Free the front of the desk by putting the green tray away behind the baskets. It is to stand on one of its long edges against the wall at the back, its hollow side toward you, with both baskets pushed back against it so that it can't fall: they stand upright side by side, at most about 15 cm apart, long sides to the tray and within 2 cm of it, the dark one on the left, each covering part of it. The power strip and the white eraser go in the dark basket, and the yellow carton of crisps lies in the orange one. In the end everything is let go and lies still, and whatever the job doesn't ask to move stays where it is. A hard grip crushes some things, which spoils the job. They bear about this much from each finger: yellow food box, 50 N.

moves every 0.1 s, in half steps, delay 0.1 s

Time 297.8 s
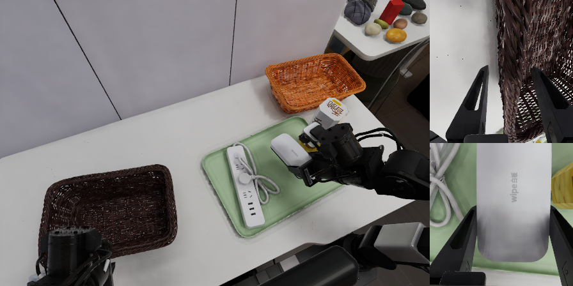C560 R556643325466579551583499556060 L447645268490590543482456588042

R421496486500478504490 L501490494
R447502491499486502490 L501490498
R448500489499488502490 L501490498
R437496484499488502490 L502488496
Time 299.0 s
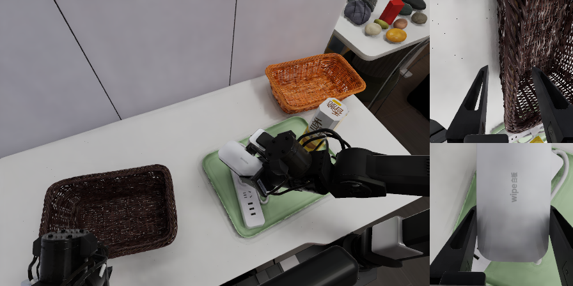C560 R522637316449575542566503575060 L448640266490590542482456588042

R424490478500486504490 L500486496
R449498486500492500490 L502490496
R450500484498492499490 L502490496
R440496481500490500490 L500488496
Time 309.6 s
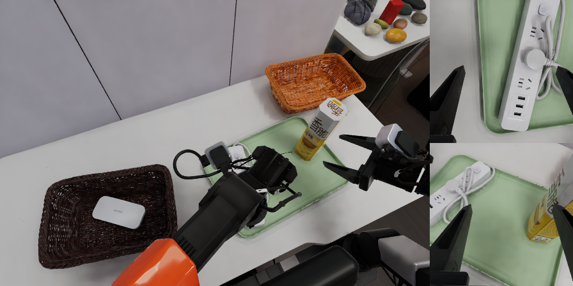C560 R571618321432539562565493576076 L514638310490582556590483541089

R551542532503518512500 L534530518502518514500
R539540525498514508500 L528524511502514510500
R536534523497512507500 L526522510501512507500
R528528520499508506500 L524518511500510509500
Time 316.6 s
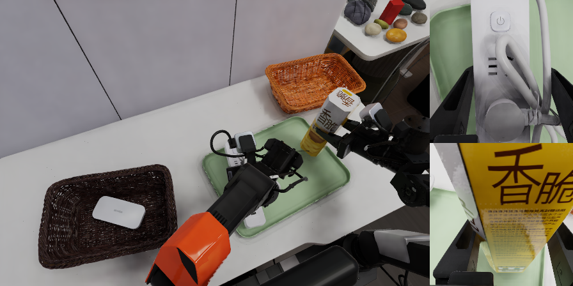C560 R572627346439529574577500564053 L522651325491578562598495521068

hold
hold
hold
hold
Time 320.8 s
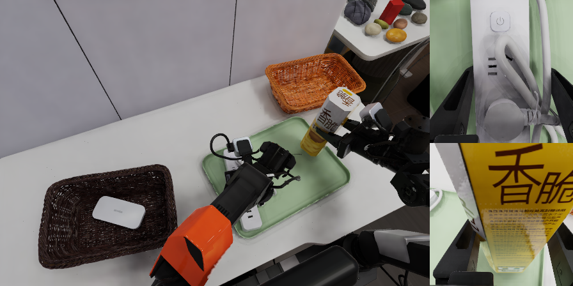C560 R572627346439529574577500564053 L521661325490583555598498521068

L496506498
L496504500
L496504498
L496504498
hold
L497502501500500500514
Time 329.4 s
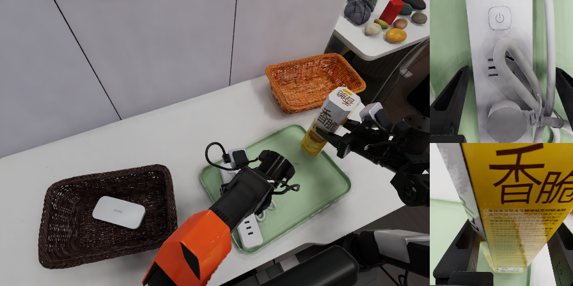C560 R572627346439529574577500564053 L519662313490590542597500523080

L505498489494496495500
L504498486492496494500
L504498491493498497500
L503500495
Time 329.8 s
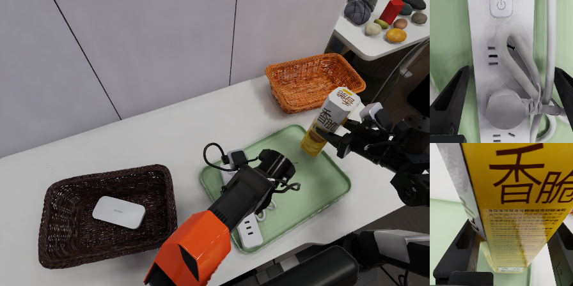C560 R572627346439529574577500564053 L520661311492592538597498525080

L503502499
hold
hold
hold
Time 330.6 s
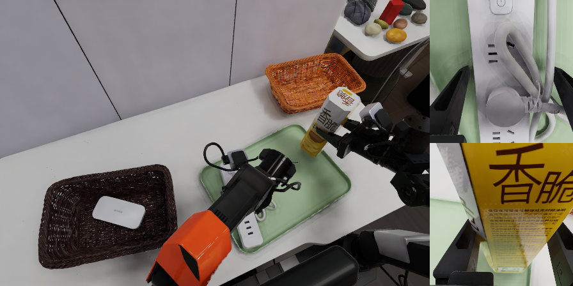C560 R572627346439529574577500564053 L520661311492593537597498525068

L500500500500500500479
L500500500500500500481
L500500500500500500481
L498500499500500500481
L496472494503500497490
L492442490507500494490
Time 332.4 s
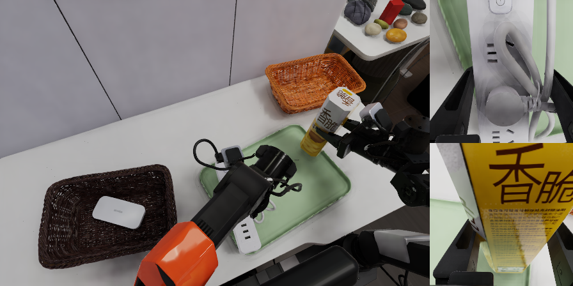C560 R572627346439529574577500564053 L517649307494592538597496525067

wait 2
R501494512500496491490 L478478494499512502490
R502486525500492480490 L458458490500524504490
R502480529501490478490 L449446487501524503490
R501482531499490478490 L441440490502520501490
R503484532498492475490 L440442488500524500490
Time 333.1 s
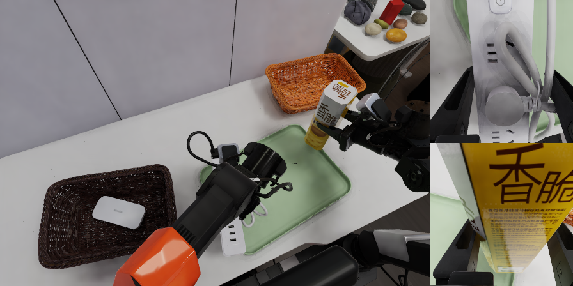C560 R572624350439537570571488569053 L510641304498592539600499507067

R503484532499492478490 L446448488500522500490
R502484534499490478490 L441452488502522501490
R501486536499490473490 L438454487503528503490
R501488531498494479490 L447464491501520503490
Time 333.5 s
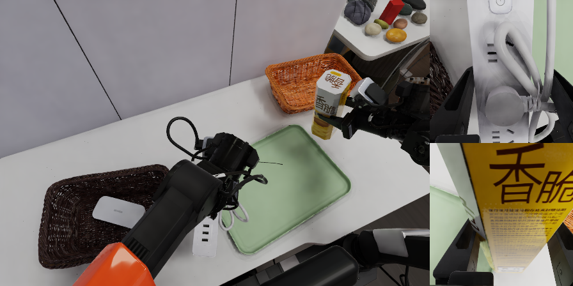C560 R573620356442547567563474573053 L499633302503592539599502487067

R499488535498492479490 L443468494503522499490
R500488539498488471490 L435474492502532501490
R499488530498492479490 L447480495504518502490
R500494533498490479490 L447482495504518500490
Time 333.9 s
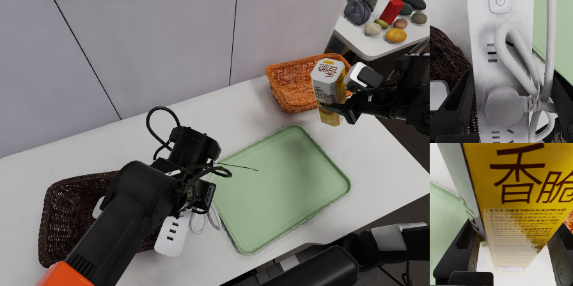C560 R573616362446554564554464576053 L488628301508592539596504471067

R501496540498488471490 L443488496504532500490
R503488556500486467490 L423492495504532500490
R501496560498484466490 L422492497506532501490
R505508566497486468490 L426498499507532499490
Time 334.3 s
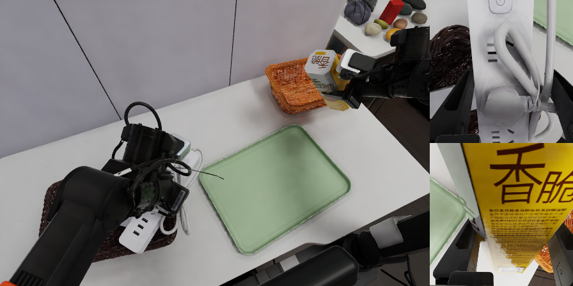C560 R575612370454565561536451580053 L478626300519590538584505446067

R504518572497486468490 L426504499505532498490
R508536574495486469490 L432510500504528500490
R508550574495486473490 L439512498503526499490
R509552561494490480490 L455512497501520498490
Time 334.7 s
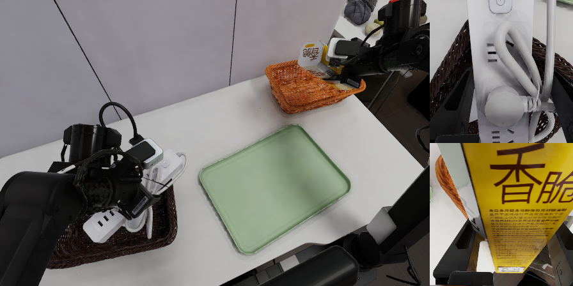C560 R576614383463573558516444581053 L466626300528589537568509428067

R511560553493490477490 L454516499500522500490
R512564552493488472490 L453520498500530500490
R507554538492492479490 L460520501498518499490
R503562532492490479490 L461524500496520498490
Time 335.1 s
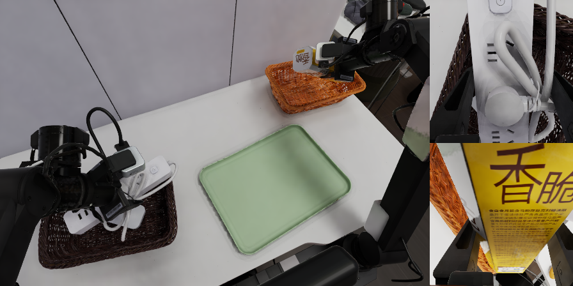C560 R579623392472579554502444583053 L457629299533588533556510418067

R506572534491486472490 L460526495499532497490
R504556524491490481490 L466522498496518498490
R503562523492492479490 L471530496494518499490
R507572523492488470490 L474536490496530500490
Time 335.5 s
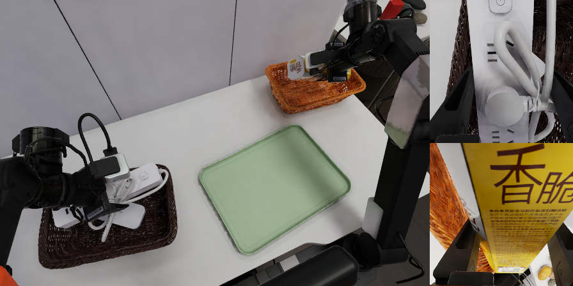C560 R581633397482585550487448584053 L452632298538589527538512408067

R500552515494490480490 L479530493495518497490
R501558516493492481490 L485538489490518498490
R506562516494490475490 L492542483491528500490
R502552514493492481490 L493538486490520498490
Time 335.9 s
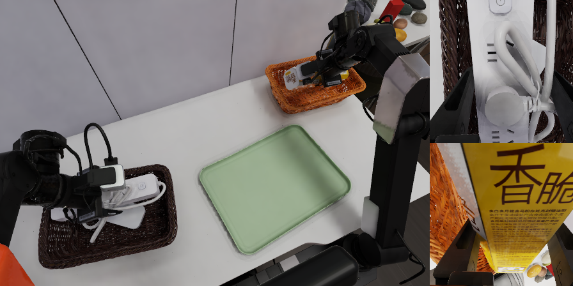C560 R582642401493588548472452583053 L449638296540590518520510403067

R499550511492492483490 L497540483489516499490
R504546511495492482490 L499542482489520499490
R502542510496494485490 L502540481489520499490
R499532506496496489490 L504530486491512500490
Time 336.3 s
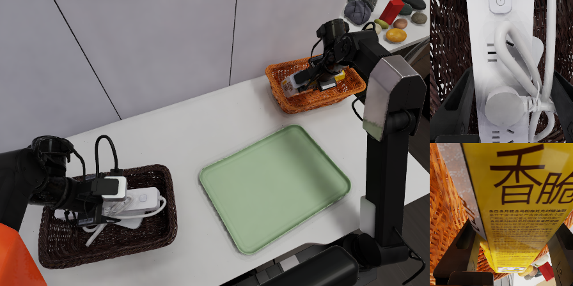C560 R583650403500589545463458583053 L448644293540591509507506400067

R500528504496496489490 L503526488491510500490
R502522505498496490490 L505522489494510499490
R500520504497496492490 L505524489494510499490
R500520504497496492490 L503522488494510499490
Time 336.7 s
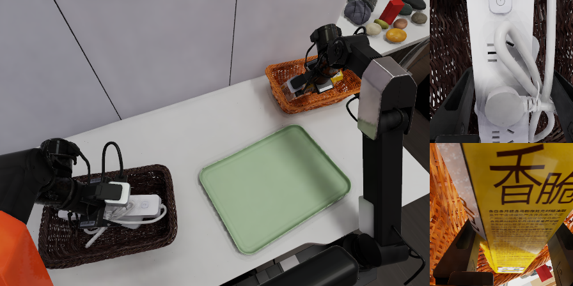C560 R583654404504590544459462583053 L448648292539592504500504400067

R500520504497496492490 L505520489495510497490
R501520503496496494490 L505520489493508497490
R501518503498498495490 L504518491494506499490
R500512500 L503514493494504499490
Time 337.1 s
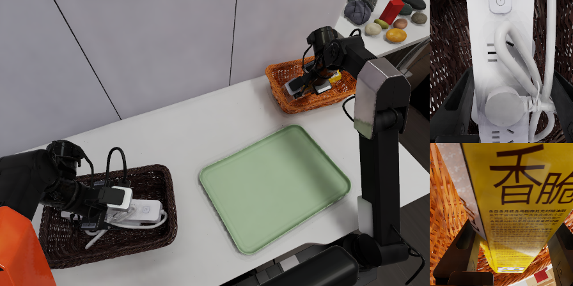C560 R583656406507590543456464582053 L449650291539592500495502400067

R499508497 L503508495
R499506497 L502506496
R499504497 L502504496
R499504497 L502504496
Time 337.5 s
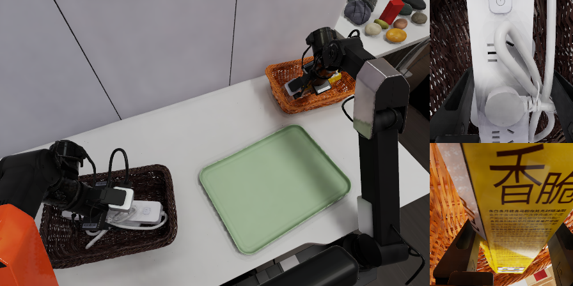C560 R583656406508590544456464582053 L448651291538592499494501400067

R500506496 L502504496
R500506496 L502502496
R499504497
R499504497
hold
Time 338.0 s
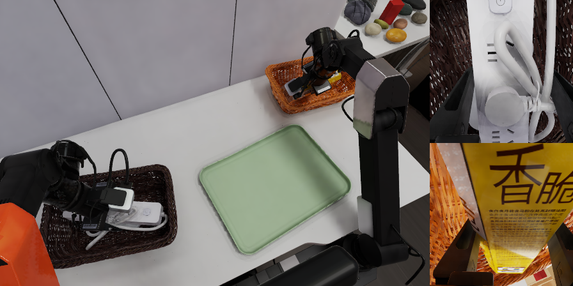C560 R583656406508590544455464582053 L449651290539592498494500400067

hold
hold
hold
R500500500498500499518 L500500500501500498516
R500500500498500499518 L500500500500500500516
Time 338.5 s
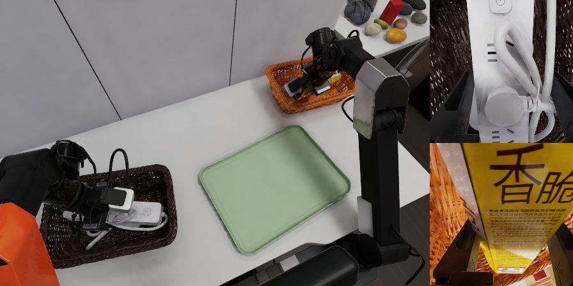C560 R584657405508590543455465582057 L449651290540592498494501400069

R499500502500500500513 L500502500500500500512
hold
hold
hold
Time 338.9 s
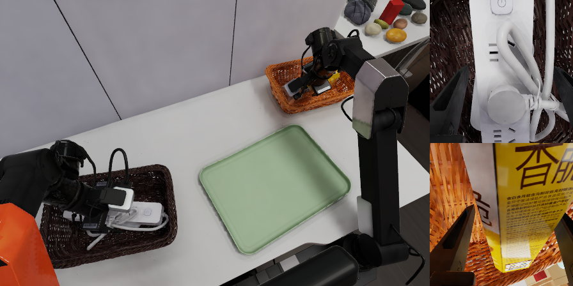C560 R583657405508590543455465582070 L449651290540592498494501400081

hold
R498464486501502503500 L491456500513496501500
R498426471501504503500 L483412503525492503500
R501410463505514509500 L500412504520480505500
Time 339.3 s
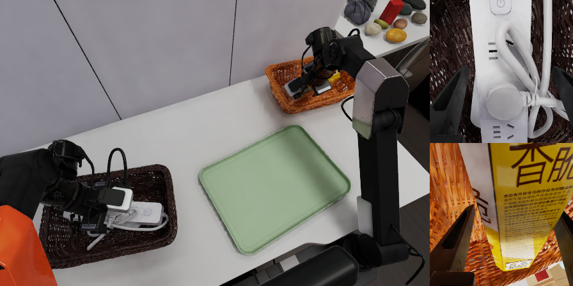C560 R584653402509591541457467584070 L448645290539592504496507400081

R503410464510520516500 L522440504507468503500
R504440471506514511500 L526470501499480502500
R509444467503516512500 L533482500496480500500
R510440463505524518500 L539486502489468499500
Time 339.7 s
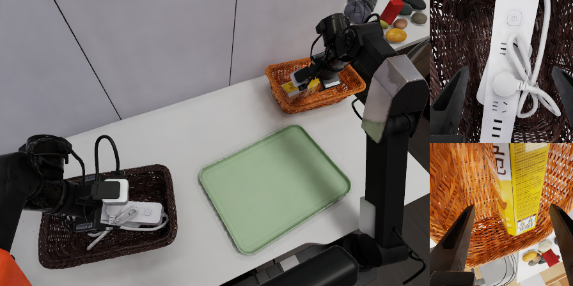C560 R583641397505590543471460587070 L452636291537592512517507402081

R514446456502528519500 L549484503489468499500
R513452449499526517500 L552482502491468500500
R512470446492526516500 L556484504491466500500
R512482446490526517500 L558484503492468498500
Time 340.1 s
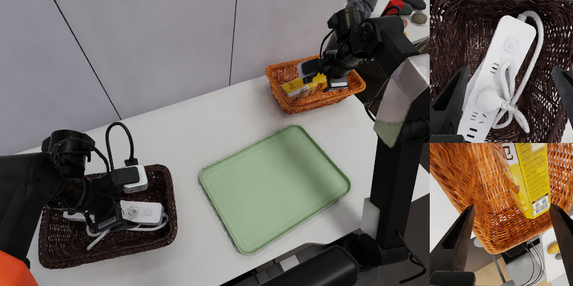C560 R585633388502591541493459591070 L461634291534593513543497410081

R512494446486524516500 L562486504492468498500
R511500443484524515500 L564488505492468498500
R510508445484524515500 L566488504492468498500
R510512445483524514500 L567490502491468496500
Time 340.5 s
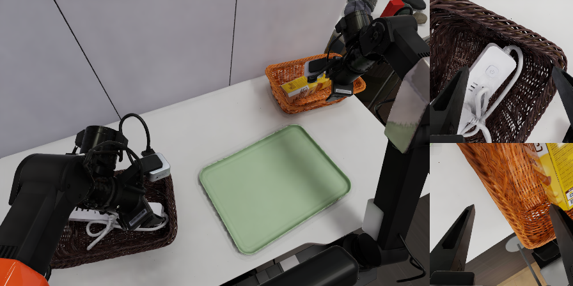C560 R586634378498595531514470594070 L473632291531594514565489425081

R509516447483524514500 L571494504491468496500
R507518446483522514500 L570496506491466496500
R509520447480522515500 L570500506489468495500
R507518451482522516500 L568502505489468495500
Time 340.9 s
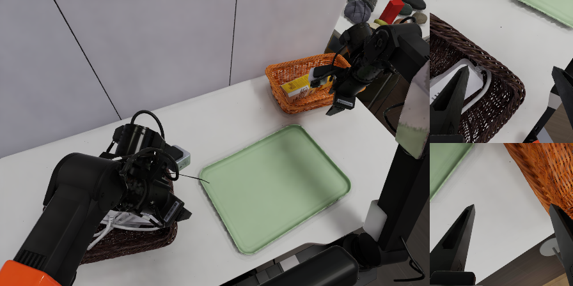C560 R586639368492598519531485594070 L486630292531594515582482446081

R508520453481524513500 L564508505488468497500
R508520453481524513500 L560512503488468497500
R507520455483524514500 L552518502486468496500
R507520457483524514500 L547522502485468495500
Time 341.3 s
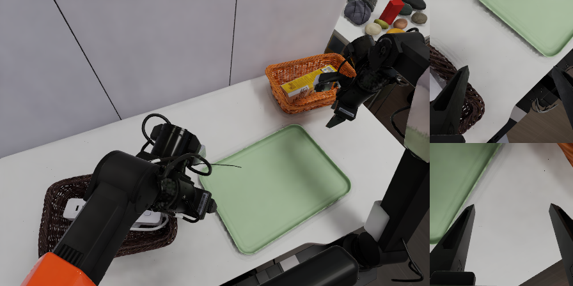C560 R587644359484599507547501588070 L497631292530594515592475470081

R507518461482524511500 L540526503486466496500
R508518464482524511500 L536530503486466496500
R506518468482526511500 L527536499485468495500
R507516470482526511500 L521542498482468496500
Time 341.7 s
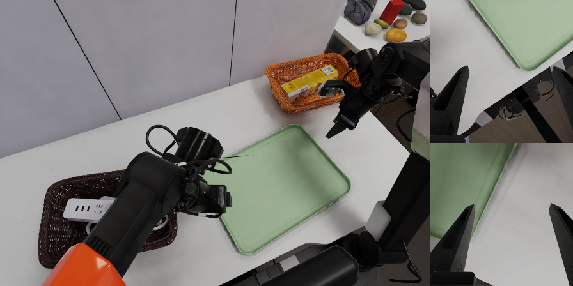C560 R588648351477597497561517577070 L504635293531594514595469498081

R504514478484526510500 L512548497482466496500
R505514480482528510500 L510550498483468494500
R505512485485526509500 L507546494483470494500
R505510489486522507500 L504538495486474496500
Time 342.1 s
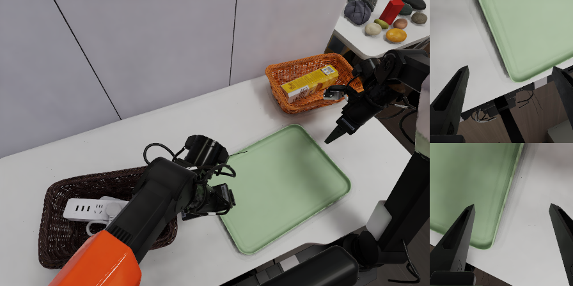C560 R588650347469595491572530563070 L506643292531594510591467524081

R504510491489516506500 L502532496489480495500
R503508495494510504500 L501520498493490497500
R503506495494508504500 L501516498494490499500
R502504496494510504500 L502516501495488497500
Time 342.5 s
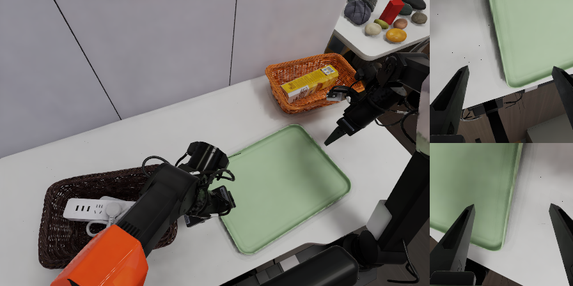C560 R588651346465593489576535555070 L506647292532594509587467535081

R504506495492510503500 L500520500495488497500
R503506495492510503500 L501520498492488498500
R503506493492510503500 L501518498492488498500
R503504493494510504500 L500518500495490497500
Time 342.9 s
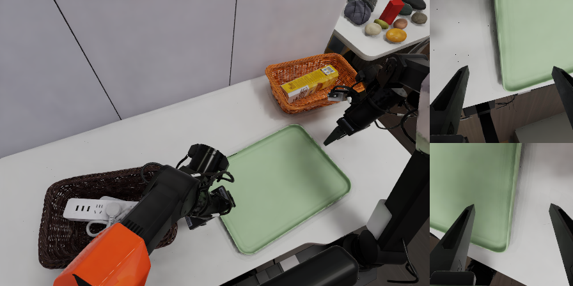C560 R588652346463592487579538549070 L507650292533594508584467544081

R503502495497506503500 L498514499496494498500
L497508501
hold
hold
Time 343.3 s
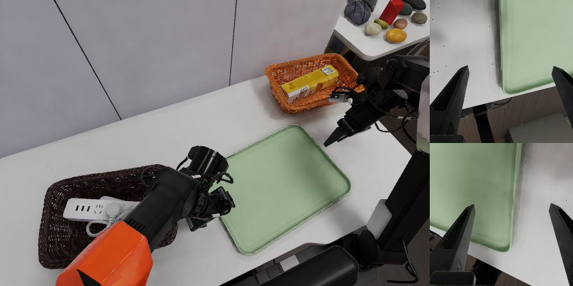C560 R588653345462591486579540546070 L507652291533594507583467546081

R494518499500502500460 L499522502500498500460
R489532499500502500460 L501538503500498500460
R491526496500500500474 L498532499497500501462
R488522497500498500493 L502528501497500501481
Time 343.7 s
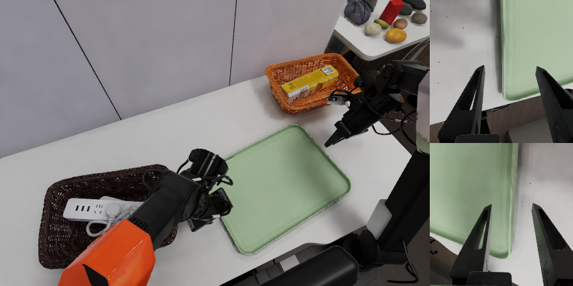C560 R587657345462591487580540545031 L507656292533594507582467546038

R487522499 L505528503500500500493
R488522497 L507528499
R491516496 L505522498
R492514498 L504518500
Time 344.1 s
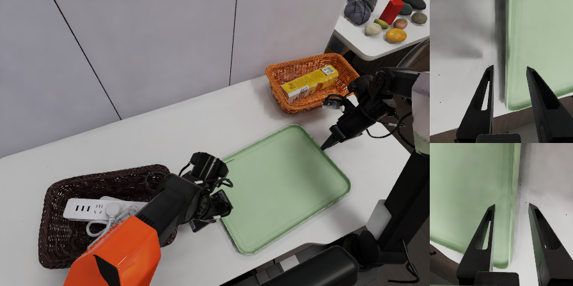C560 R586660344462592487580540545030 L508660293534594508582467547031

R492514498 L504518500
R492516498 L505518498
R492516498 L508518497
R494514499 L508518497
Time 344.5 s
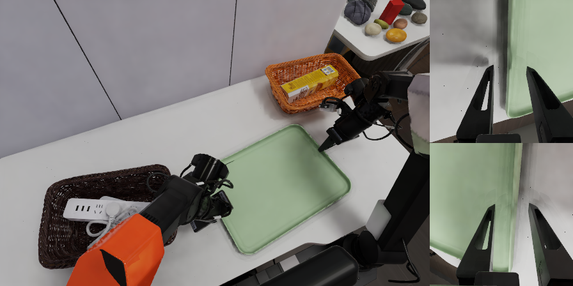C560 R585663344462592487580540545030 L508663293534594508582466547031

R496510498 L506514496
R496504498 L503508497
L503504497
L503504497
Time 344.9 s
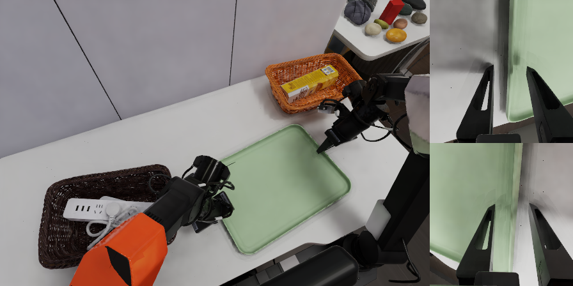C560 R584664344462592487580540546030 L509664293534594508582466547031

L503504497
L503504499
L503504499
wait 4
R500500500500500500470 L501502498498500499469
R500500500498500499470 L501502498498500499469
R500500500498500499484 L500498500500498500483
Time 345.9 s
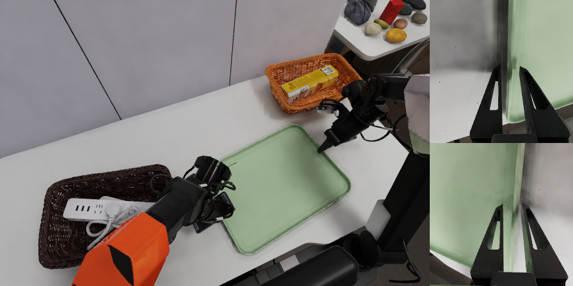C560 R584664345462592487580539546007 L509664293534594507582467547011

R499500497499500502494 L498498499500498500490
R499500497499500502494 L498498499500500500490
R498500499499500502494 L498498499500500500490
R492456488514500508494 L493460490514500508490
R486412478527500517494 L487422481528500515490
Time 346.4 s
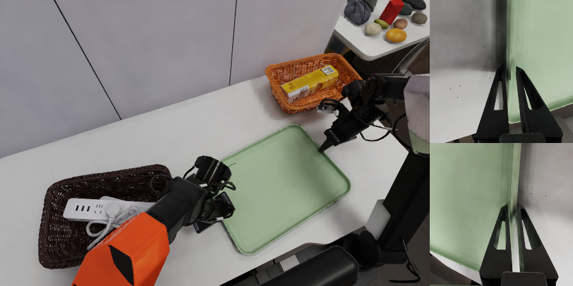C560 R584663344460591488579541545007 L509664292531595509582468547011

R490424482523498513494 L492430483524500511490
R500458491514500504494 L501458494512502499490
R504490500 L503484503
R504496502 L502492505
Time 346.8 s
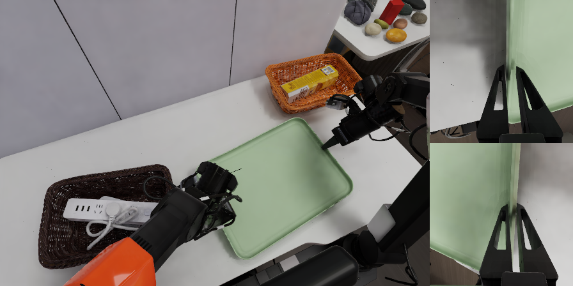C560 R582654341455589496577541549007 L507656289526595517584469544011

R503496503 L500494504
R503496503 L503494503
R503498503 L503494503
L501496503
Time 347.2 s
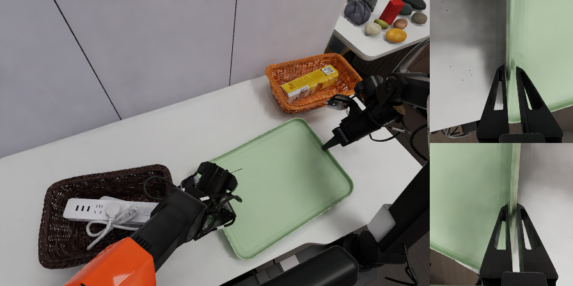C560 R582654341455589496577541549007 L507656289526595517584469544011

hold
hold
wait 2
R487454509514504504494 L481464522515504505490
R475408517527508508494 L461432542529508509490
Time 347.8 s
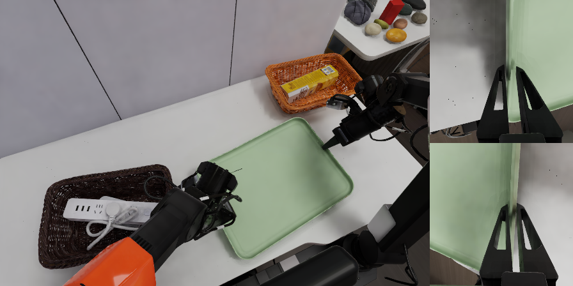C560 R582652342455589499577540549007 L507655290526595519586468541011

R460384530538508513494 L446412559536506512490
R454384538542506515494 L440410563538502513490
R453412544535500514494 L446430561532500512490
R455436545529498513494 L453446555526496510490
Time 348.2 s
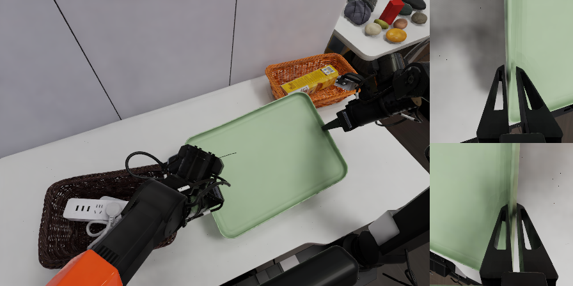C560 R574632350448582522577534555007 L496639303519590540590468529011

R456450548525498514494 L456458552524496511490
R471470529515498507494 L472474533515496507490
R470474532514496508494 L473476534515496507490
R462476544517496510494 L465476543519494511490
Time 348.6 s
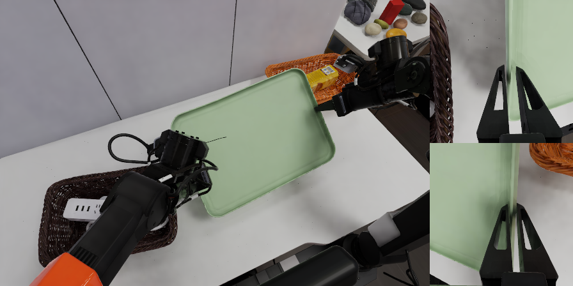C560 R569625357443575533574531559007 L491633310514585551592469526010

R452470557523494513494 L459470556523494513490
R467482538512494508494 L473482536515496507490
R466484540512494508494 L472484538515496507490
R460482550515494511494 L463482547519494511490
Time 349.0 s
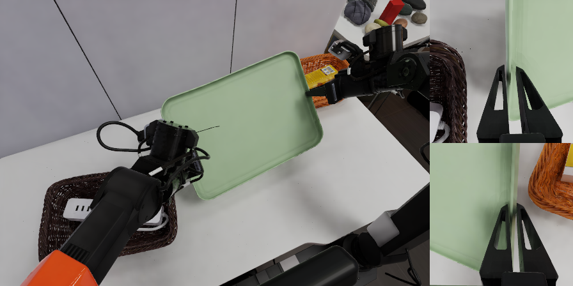C560 R562620366438567540571527565007 L485629319508579561593472523010

R449476558520494514494 L457478555523492513490
R465488539511496509494 L470486537514494508490
R462492535512496508494 L467492538514494508490
R454490547517496512494 L455490550519496511490
